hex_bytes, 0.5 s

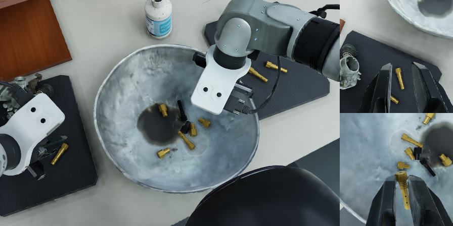R 75 579 247, -14 94 -30, -91 0 42, 13. L -179 562 187, 34 80 50, 67 17 -72, 20. Camera 690, 0 93 37, 100 0 0

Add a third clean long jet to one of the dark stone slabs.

7097B161E683827BA7FFFA3590D89F5E3820B8DB56
